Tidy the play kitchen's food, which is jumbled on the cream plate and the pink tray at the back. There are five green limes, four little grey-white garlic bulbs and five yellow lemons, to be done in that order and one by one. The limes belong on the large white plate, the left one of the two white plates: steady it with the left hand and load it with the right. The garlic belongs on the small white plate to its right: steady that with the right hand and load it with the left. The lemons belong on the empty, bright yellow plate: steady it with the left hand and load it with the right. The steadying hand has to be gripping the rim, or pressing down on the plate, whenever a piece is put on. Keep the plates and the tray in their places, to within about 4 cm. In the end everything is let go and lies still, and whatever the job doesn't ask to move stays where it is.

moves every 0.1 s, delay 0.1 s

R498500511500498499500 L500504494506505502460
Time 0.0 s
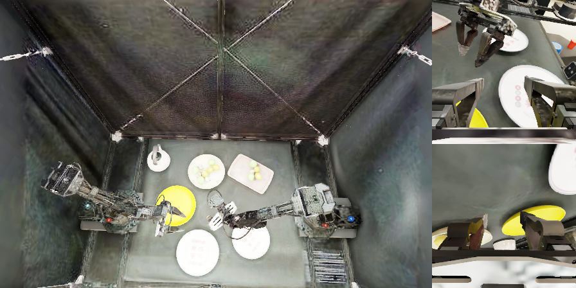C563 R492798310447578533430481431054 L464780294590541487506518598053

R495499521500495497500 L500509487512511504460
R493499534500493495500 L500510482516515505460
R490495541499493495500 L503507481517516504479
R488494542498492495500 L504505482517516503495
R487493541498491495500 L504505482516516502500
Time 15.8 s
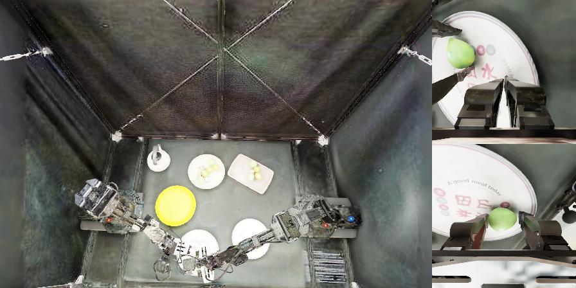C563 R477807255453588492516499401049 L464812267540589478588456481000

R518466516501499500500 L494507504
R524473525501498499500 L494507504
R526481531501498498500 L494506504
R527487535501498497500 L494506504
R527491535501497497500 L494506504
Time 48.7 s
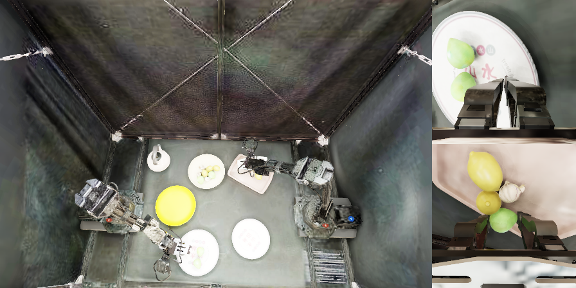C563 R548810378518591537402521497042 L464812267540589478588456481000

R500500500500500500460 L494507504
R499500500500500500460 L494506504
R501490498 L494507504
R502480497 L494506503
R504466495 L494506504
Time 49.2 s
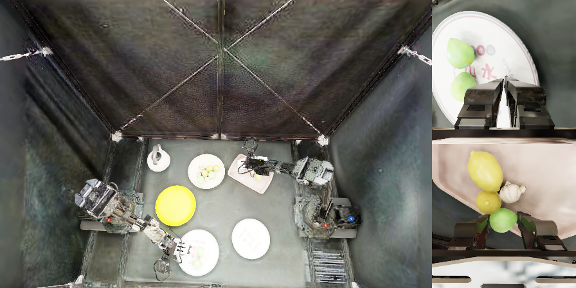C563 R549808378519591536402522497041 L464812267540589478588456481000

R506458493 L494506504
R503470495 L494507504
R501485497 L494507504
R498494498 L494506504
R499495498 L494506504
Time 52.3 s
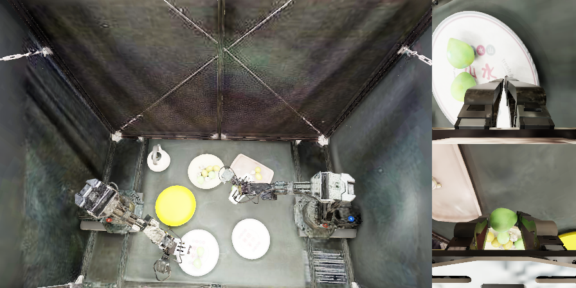C563 R519794336470592524447505415041 L464812267540589478588456481000

R479503472498479504490 L494507504
R478503472497479504490 L494506504
R478504473497479504490 L494506503
R476503473497479504490 L494507504
R475502473497480504490 L494507504
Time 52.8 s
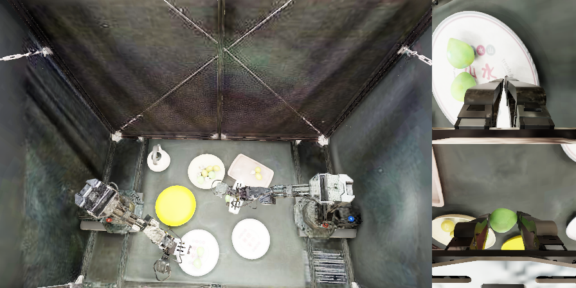C563 R511794323460591509480501402041 L464812267540589478588456481000

R475502472497480504490 L494507504
R475502472497480504490 L494506504
R474503472497480504490 L494507504
R474503471497480504490 L494506504
R473502470497480504490 L494507504
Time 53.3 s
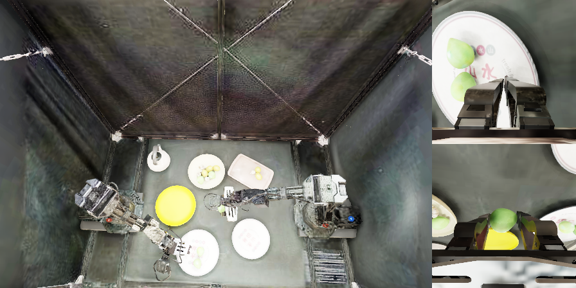C563 R502794311455589492516499401041 L464812267540589478588456481000

R474502470496480504490 L494507503
R473502469496480504490 L494506504
R473502468496480504490 L494506503
R472502467497481503490 L495506503
R473502466497481503490 L494506504
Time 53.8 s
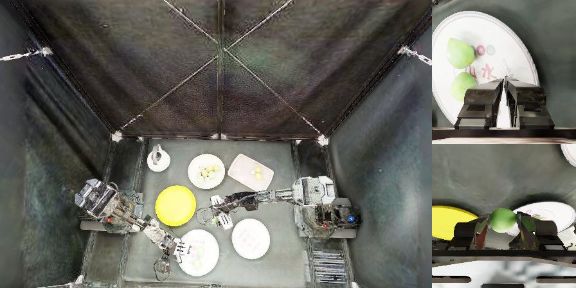C563 R491794298456586474548499412041 L464812267540589478588456481000

R473503467497482503490 L494506504
R472505467497483503490 L494506504
R474512471497485502490 L494507504
R477514475498487502490 L494506503
R483513482498491501490 L494506504
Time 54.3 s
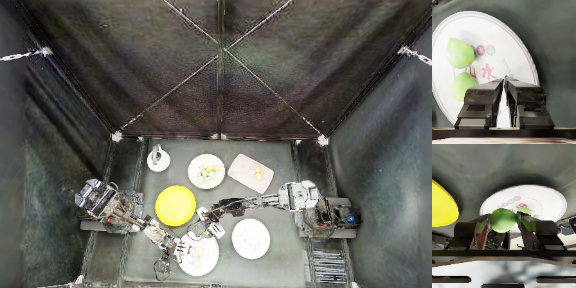C563 R481798285462584461570499429041 L464812267540589478588456481000

R488514489498495501490 L494506503
R490514494 L494506504
R492514496 L494507504
R493512496 L494507504
R494507496 L494506504
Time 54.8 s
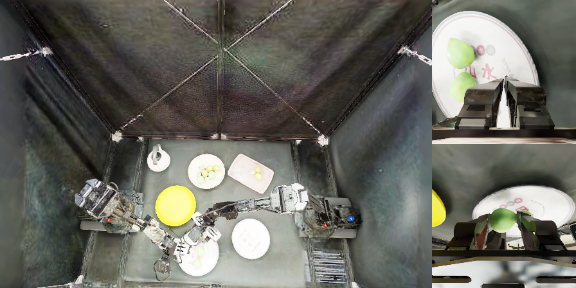C563 R479804282463583459574499432041 L464812267540589478588456481000

R494507497 L494506504
R494507498 L494506503
R494508498 L494506503
R494508498 L494507503
R495506498 L494506504
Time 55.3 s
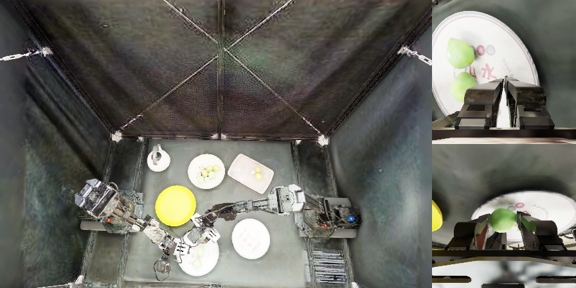C563 R478807282463583458574499432041 L464812267540589478588456481000

R496503498499500501514 L494506504
R497502499499500501510 L494506504
R497502499499500500508 L494506503
R497501499 L494506503
R497501500 L494506504
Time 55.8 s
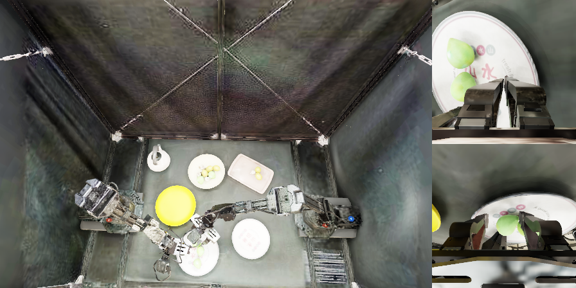C563 R477808281463583458574499433050 L464812267540589478588456481000

R497500500 L494506504
R497500500 L494507504
R498500500 L494507503
L494507504
L494507504
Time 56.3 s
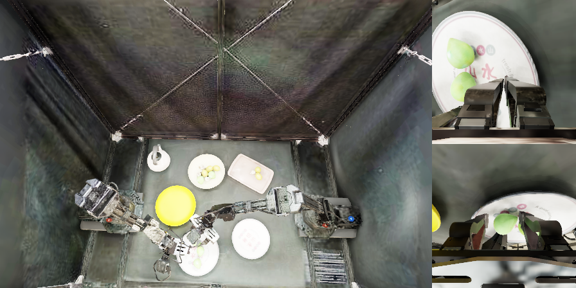C563 R477808281463583458574499433050 L464812267540589478588456481000

L494506504
L494506503
L494507504
L494506503
L494506504
L494506503
L494507503
L494506503
L495506504
L494506504
L494507504
L494507504
R501490502 L494507504
R503480504 L494506504
R504472513502500500500 L494506503
R503465522504500501500 L494506504
R503469531506500501500 L494507503
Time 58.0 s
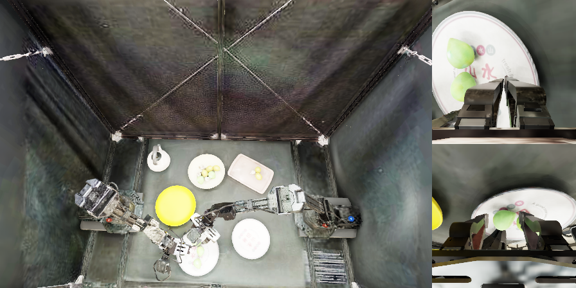C563 R478803284465584459574498433050 L464812267540589478588456481000

R502475537508500500500 L494507504
R500479539510500500500 L494507503
R500481539511500500500 L494506504
R500484540511499500500 L494507504
R499485541512499500500 L494506503
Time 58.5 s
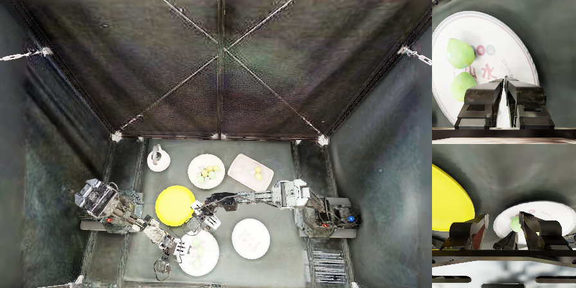C563 R479798300468590471575505434050 L464812267540589478588456481000

R499486541512499500500 L494506503
R500487540512499500500 L494506504
R499488527508500501500 L494507504
R499488524507500501500 L494506504
R498488523506500501500 L494506504
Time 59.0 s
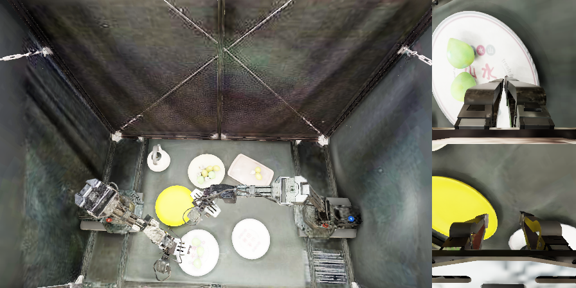C563 R480797314471594483576513436050 L464812267540589478588456481000

R499489524506500500500 L494506503
R499491519504501501500 L494506504
R499493515504500501500 L494506504
R499493513503500501500 L494506504
R499494513503500500500 L494507503
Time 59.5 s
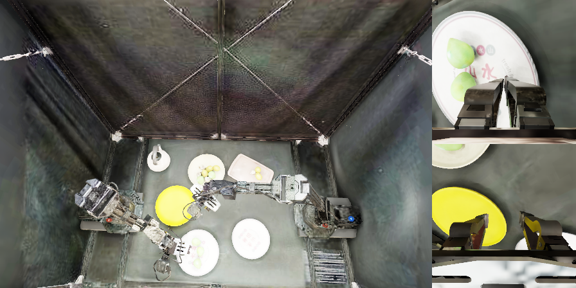C563 R480795321471595489576516437050 L464812267540589478588456481000

R499495514 L494506504
R499495513503500500500 L494507504
R500497512 L494507504
R500499511 L494506504
R500500510502500500500 L494507504
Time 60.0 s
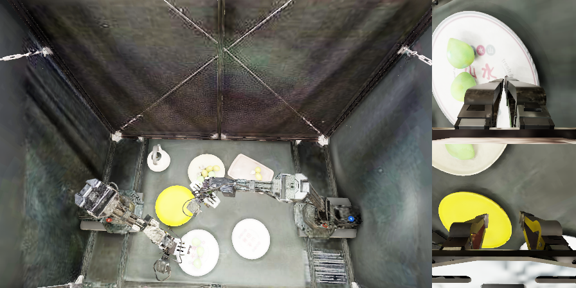C563 R480793325471595492576517438050 L464812267540589478588456481000

R500499508 L494506503
R500500504 L494507504
R500499502 L494506504
R500500502 L494506504
R500499502 L494506503
L494507504
R499498502 L494506504
L494506504
L494507504
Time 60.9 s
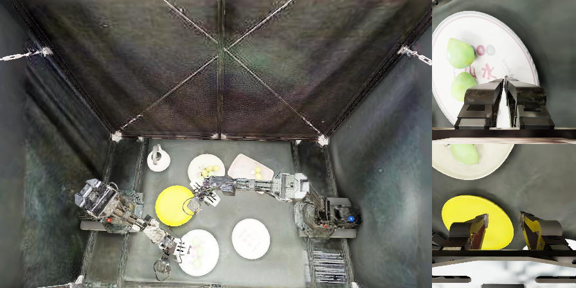C563 R480793327472596493576518438050 L464812267540589478588456481000

L494506503
L494506504
L494507504
L494506503
L494506504
L494507504
L494506503
L494506503
L494506504
L494507504
R501503511 L494506504
R501507522 L494506503
R501509533 L494506504
R502511537 L494507504
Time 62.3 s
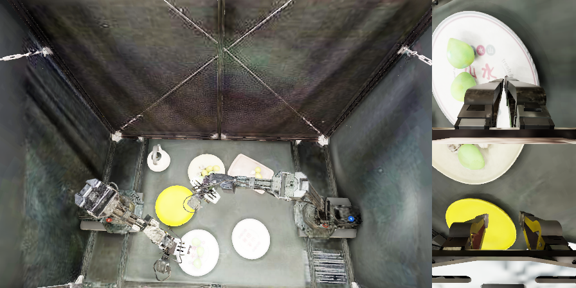C563 R479794333471595493577519439050 L464812267540589478588456481000

R502512537 L494507503
R502511536 L494506503
R501512534 L494506503
R501512532 L494507504
R501513526499500499500 L494506504
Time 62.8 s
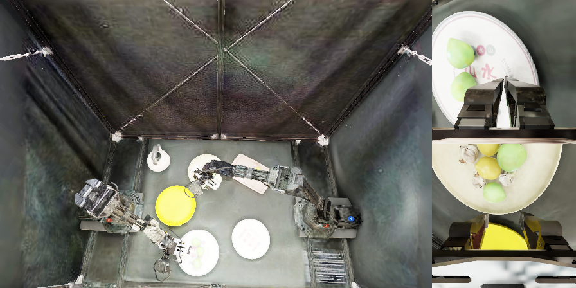C563 R480798347471595494576519438050 L464812267540589478588456481000

R500512520 L494506504
R498513512 L495506504
R497514507 L494507504
R496516501 L494506503
R496516500 L494506503
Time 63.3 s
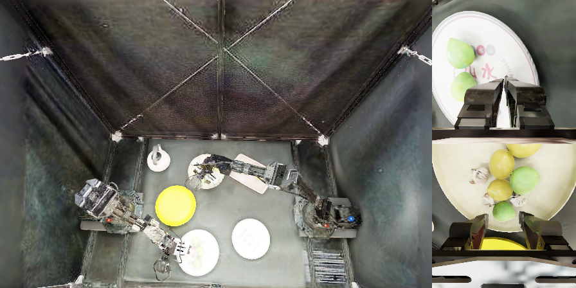C563 R479803355472596493577518438050 L464812267540589478588456481000

R495516499 L494506503
R495516498 L494506504
R497512498 L494506504
R498506498 L494506504
R500505497 L494506504
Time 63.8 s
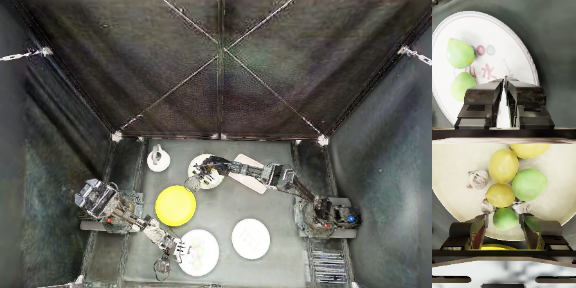C563 R478808355471596493576518438050 L464812267540589478588456481000

R500504497 L494506504
R500503498 L494506503
R500503497 L494507504
R500503498 L494507504
R500501498 L494506504
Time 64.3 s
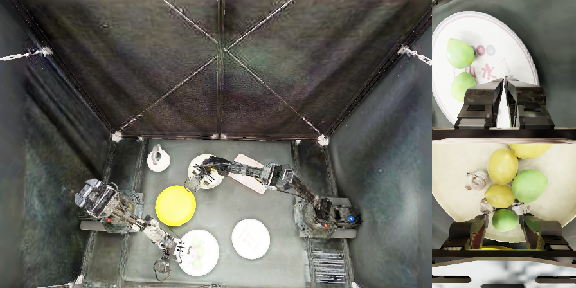C563 R478809355472596493576518438050 L464812267540589478588456481000

R499500497500499500460 L494506503
R500500498500499500460 L494507504
R500500498500499500462 L494507504
R499500498500500500462 L494507504
R500500498500500500462 L494506504
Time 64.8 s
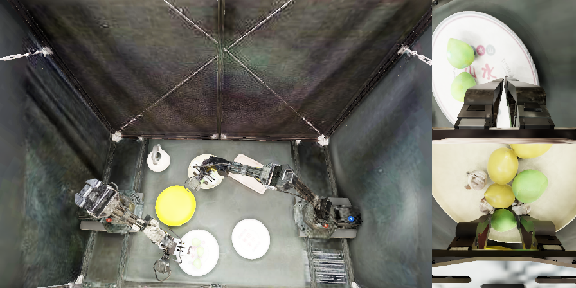C563 R478809355472596493577518438038 L464812267540589478588456481000

R502490497 L494506504
R504480498 L494507504
R507466497 L494506504
R509455497 L494506504
R507465500 L494506503
R505480501 L494507503
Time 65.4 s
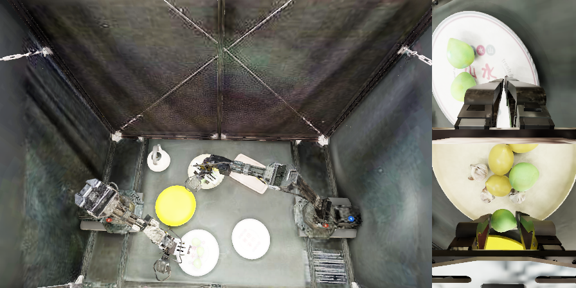C563 R479800353472596492577517439038 L464812267540589478588456481000

R504491502 L494506503
R502492503 L494507504
R502492502 L494506504
R502492502 L494507504
R502494502 L494507504
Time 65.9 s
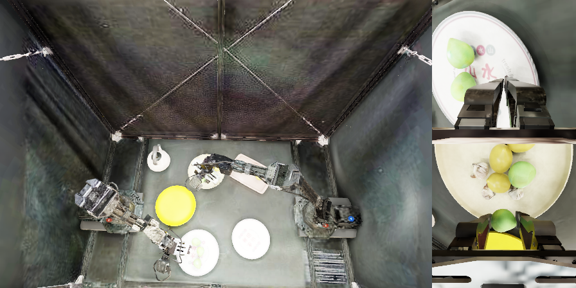C563 R480797353472596493577518439038 L464812267540589478588456481000

R501496503 L494506503
R501498503 L494507504
R501500502 L494506504
L494506504
L494507504
L494506503
L494506503
L494506504
L494507504
R501499487499502501490 L494507504
R503497474499504501490 L494506503
R502496463498505501490 L494507504
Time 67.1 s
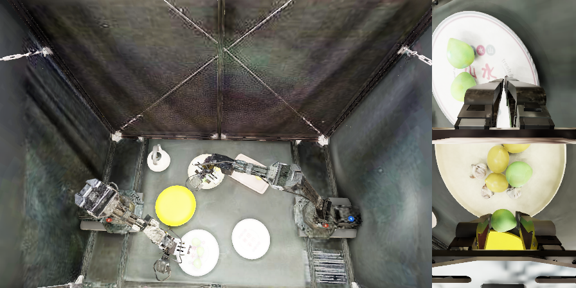C563 R481796352472596493575518436038 L464812267540589478588456481000

R501497455498505501490 L494507503
R502498455497506501490 L494507504
R503499456497506501490 L495506504
R503499457497507501490 L494506504
R502500458497508501490 L494506503
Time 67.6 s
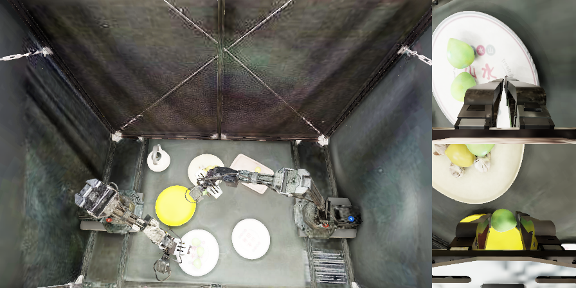C563 R483794335469595492567516427038 L464812267540589478588456481000

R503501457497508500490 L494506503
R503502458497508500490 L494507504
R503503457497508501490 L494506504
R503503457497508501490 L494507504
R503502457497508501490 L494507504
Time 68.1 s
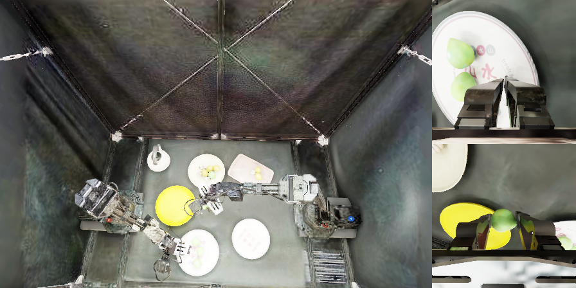C563 R485794316466594492553512416038 L464812267540589478588456481000

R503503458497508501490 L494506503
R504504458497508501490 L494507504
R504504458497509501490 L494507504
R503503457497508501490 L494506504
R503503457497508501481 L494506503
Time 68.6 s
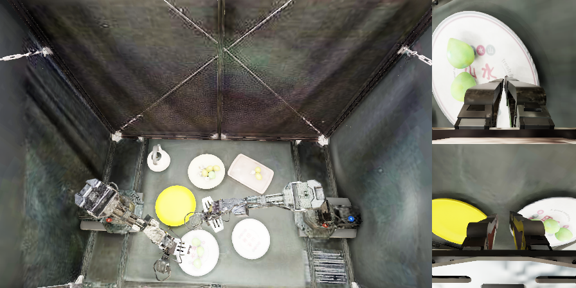C563 R487794298464593492538507408000 L464812267540589478588456481000

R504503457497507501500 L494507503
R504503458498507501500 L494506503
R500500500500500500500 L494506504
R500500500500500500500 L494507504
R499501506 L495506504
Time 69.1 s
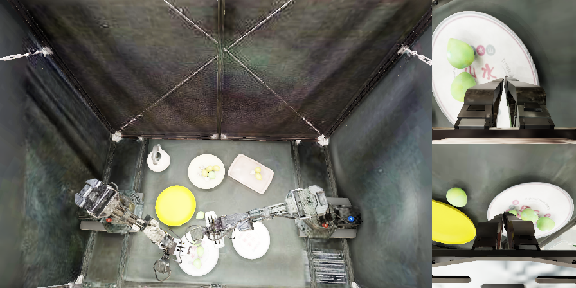C563 R488793289462592492530504405000 L464812267540589478588456481000

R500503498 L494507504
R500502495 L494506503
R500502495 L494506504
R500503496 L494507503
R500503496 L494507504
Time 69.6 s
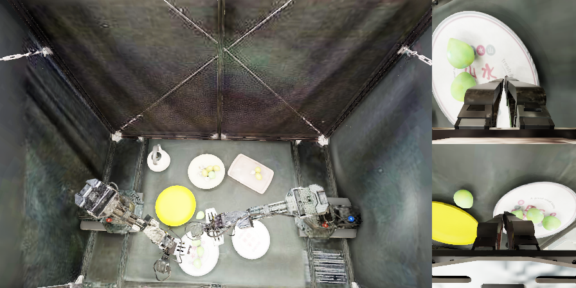C563 R488793288462592492528504404000 L464812267540589478588456481000

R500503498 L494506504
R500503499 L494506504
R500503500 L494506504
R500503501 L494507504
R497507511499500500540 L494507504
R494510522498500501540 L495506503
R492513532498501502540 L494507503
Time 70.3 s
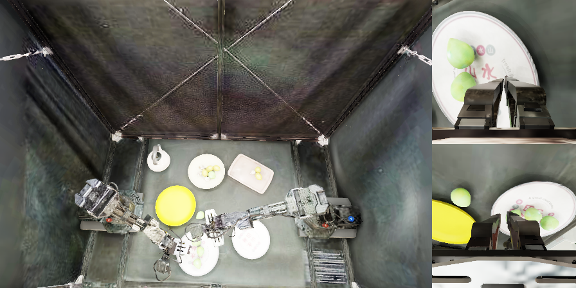C563 R487794289461592491530503405029 L464812267540589478588456481000

R492515539497502502523 L494507503
R492516538497502502510 L494506503
R492517536497502502500 L494507504
R493516529497501501500 L494507504
R494515525 L494506504
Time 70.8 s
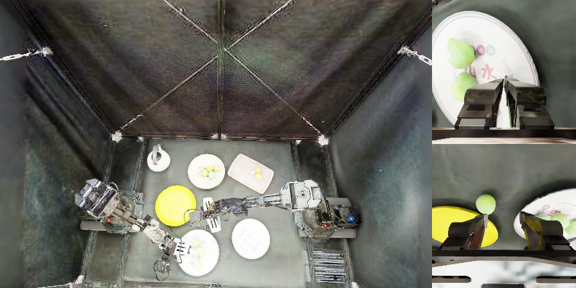C563 R483799302458590488529501404052 L464812267540589478588456481000

R493513518498501501500 L494506504
R491510513 L494507504
R490510508 L494507504
R489511504 L494507504
R489512503 L494506504
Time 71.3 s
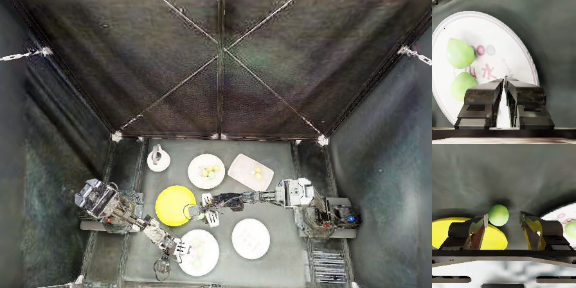C563 R481806307458590487529499404052 L464812267540589478588456481000

R489511502 L494506503
R489511501 L494506503
R490511501 L494507504
R492506501 L494507504
R494502501 L494507504
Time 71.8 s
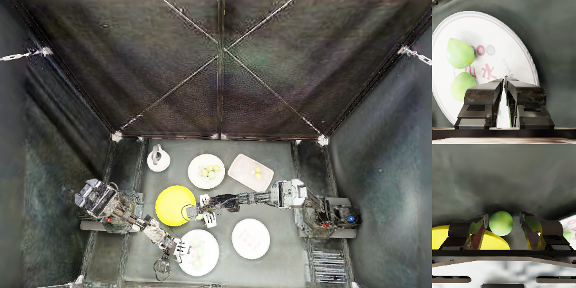C563 R478812308458590487528499404052 L464812267540589478588456481000

R495499501 L494506504
R496499500 L494507504
R497499500 L494507504
R497499500 L494507504
R498499500 L494506504
R498499500 L494507503
